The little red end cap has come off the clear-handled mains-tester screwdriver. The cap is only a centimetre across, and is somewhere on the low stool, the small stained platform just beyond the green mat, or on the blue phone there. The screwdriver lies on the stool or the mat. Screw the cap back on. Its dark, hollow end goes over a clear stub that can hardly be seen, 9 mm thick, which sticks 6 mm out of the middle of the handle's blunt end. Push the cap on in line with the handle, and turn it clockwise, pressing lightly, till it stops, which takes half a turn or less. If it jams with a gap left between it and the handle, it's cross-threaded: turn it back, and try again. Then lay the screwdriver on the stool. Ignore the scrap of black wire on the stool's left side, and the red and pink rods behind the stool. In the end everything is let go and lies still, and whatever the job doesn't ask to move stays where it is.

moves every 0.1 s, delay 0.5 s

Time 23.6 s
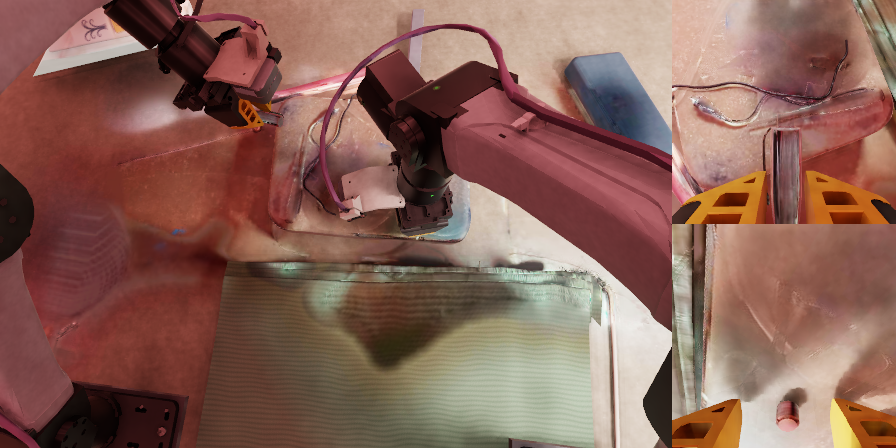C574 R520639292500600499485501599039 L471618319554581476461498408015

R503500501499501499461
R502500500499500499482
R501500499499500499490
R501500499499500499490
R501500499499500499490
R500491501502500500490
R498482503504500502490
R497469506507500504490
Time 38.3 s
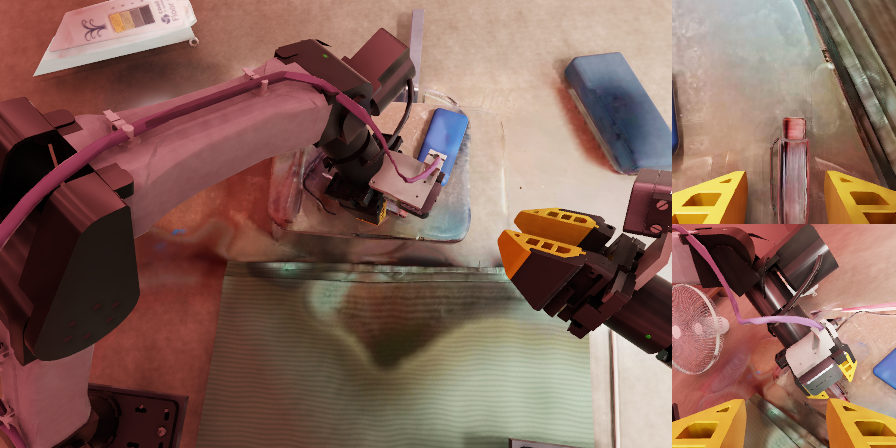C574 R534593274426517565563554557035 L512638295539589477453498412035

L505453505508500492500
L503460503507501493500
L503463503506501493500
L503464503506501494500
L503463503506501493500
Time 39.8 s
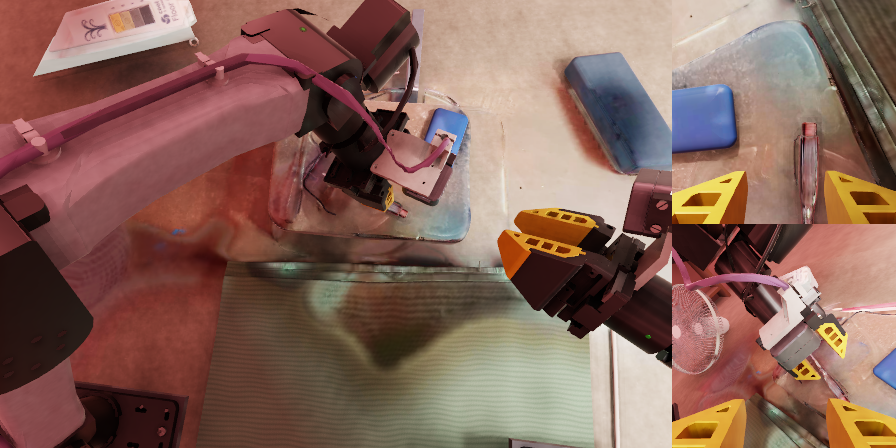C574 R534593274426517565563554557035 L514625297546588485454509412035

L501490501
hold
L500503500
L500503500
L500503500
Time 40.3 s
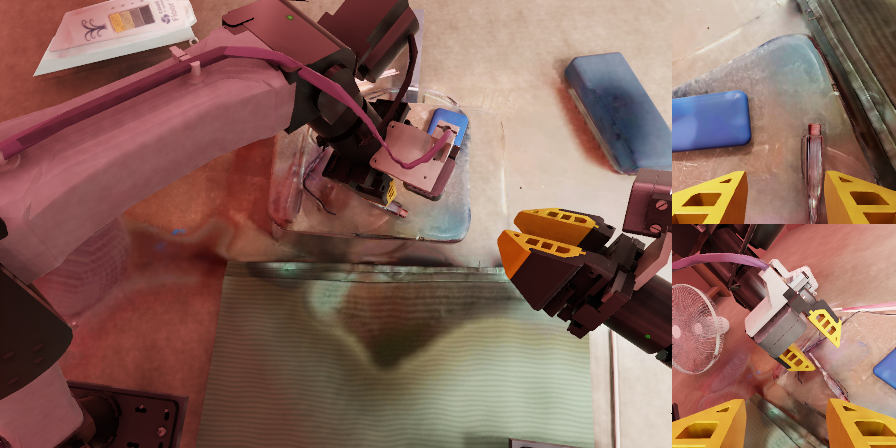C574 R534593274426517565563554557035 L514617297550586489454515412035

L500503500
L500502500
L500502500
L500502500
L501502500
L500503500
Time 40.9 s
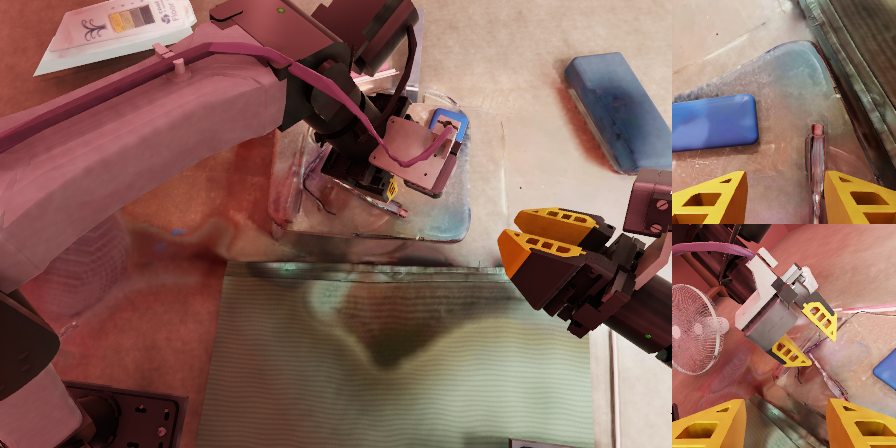C574 R534593274426517565563553557035 L514617297550586489454516413035

L500503500
L500504499
L500504499
L500504499
L500504500
L500504499
L500504499
L500503500
L499503500
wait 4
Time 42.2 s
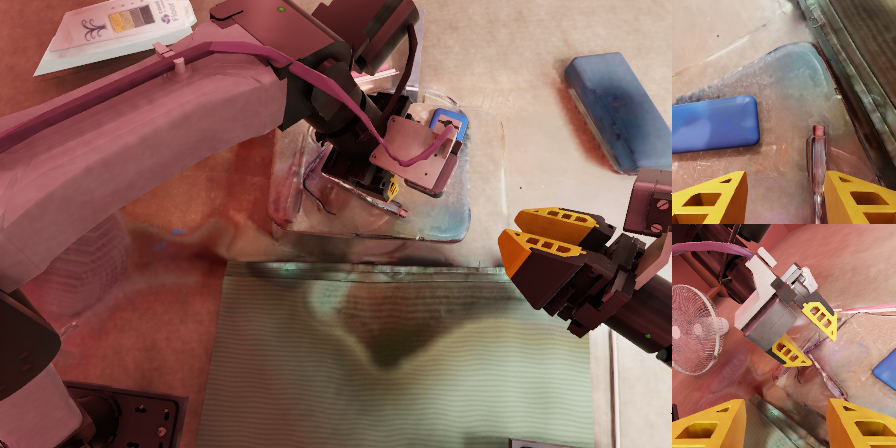C574 R534593274426517566563553557035 L514617298550586489454516413035

hold
hold
hold
hold
hold
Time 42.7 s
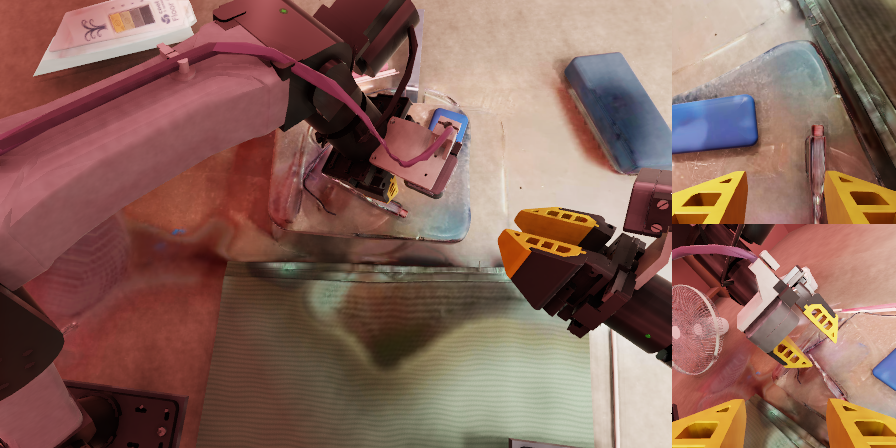C574 R534593274426517566563553557035 L514617298550586489454516413035

hold
hold
hold
hold
hold
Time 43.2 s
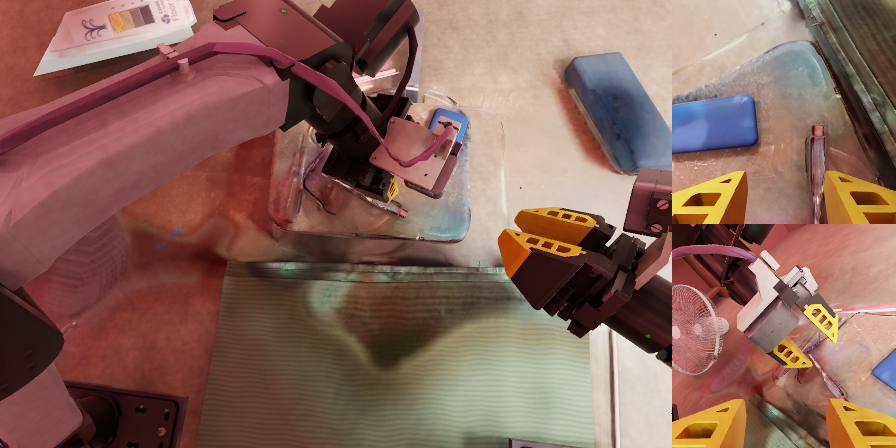C574 R534593274426517566563553557035 L514617298550586489454516413035

done
